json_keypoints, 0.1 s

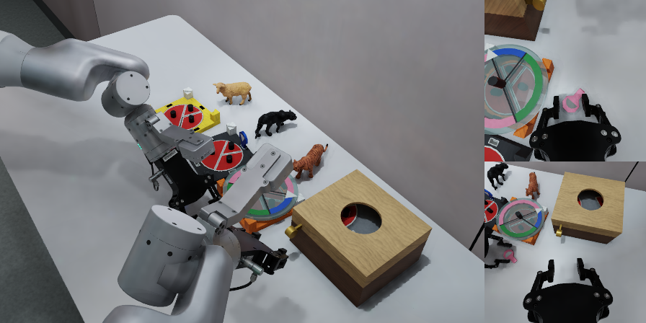R 469 -205 134, 68 21 -71, 29 -96 0, 38. L 476 -31 23, 19 -69 -70, -97 -26 0, 37. Camera 203 -529 717, 41 58 -70, 82 -57 0
{"right": {"points": [387.3, -230.2, 218.8, 460.1, -177.7, 133.9, 477.0, -233.3, 133.9]}, "left": {"points": [453.5, 51.4, 107.3, 448.1, -38.2, 22.7, 503.3, -23.5, 22.9]}}

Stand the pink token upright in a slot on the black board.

{"right": {"points": [387.2, -230.4, 219.0, 459.8, -177.2, 134.2, 477.0, -234.0, 134.2]}, "left": {"points": [453.6, 51.5, 100.5, 447.5, -38.2, 15.8, 503.7, -23.2, 15.8]}}
